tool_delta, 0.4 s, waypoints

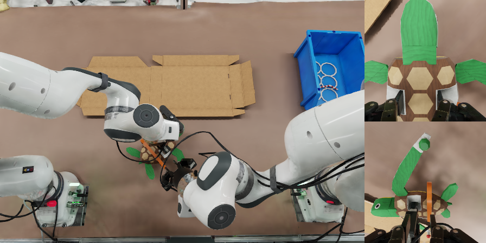R -42 861 153, -37 80 47, -75 4 -66, 31. L -99 956 260, 0 100 0, 68 0 -73, 47. Camera 1036, 0 93 36, 100 0 0

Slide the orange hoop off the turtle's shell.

R511512519498502501499 L500500501500500500460
